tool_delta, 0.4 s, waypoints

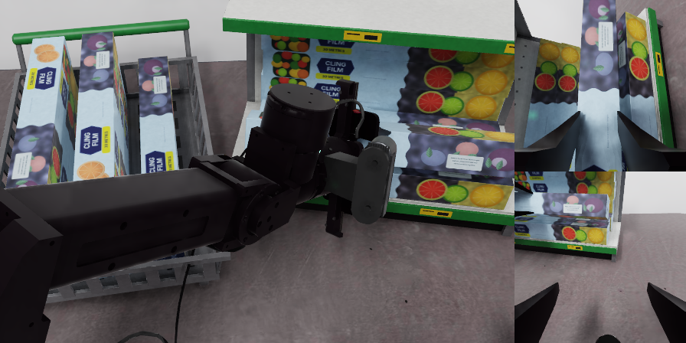R 307 506 314, -4 26 96, 100 1 4, 92. L 143 467 513, 71 34 62, -6 90 -43, 36. Camera 617, 0 70 71, 100 0 0

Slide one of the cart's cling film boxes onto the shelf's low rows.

R500500500 L483496516500500500464
